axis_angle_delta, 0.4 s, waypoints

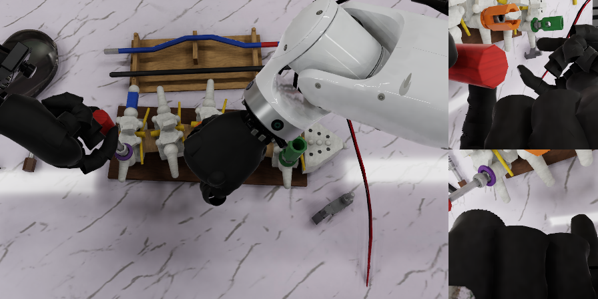R 346 13 123, 12 -2 -99, 41 -91 7, 42, tips -26 -113 211, -14 -165 206, -24 -125 103, -9 -127 94, 10 -120 89. L 387 170 172, 48 -40 -78, -69 -72 -6, 20, tips -3 144 194, 3 162 185, -15 136 94, 0 135 82, 16 127 79. Camera 151 -2 700, 35 2 -93, 0 -100 -2

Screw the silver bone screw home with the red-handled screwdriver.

right position: 0.0 0.0 0.0; gripper: 4.5; thumb: 0.0 0.0 0.0; index: 0.0 0.0 0.0
left position: 0.0 -0.1 0.1; rotation: 0.07 0.00 1.00 6.2; gripper: 0.2; thumb: 0.0 0.0 0.0; index: 0.0 0.0 0.0
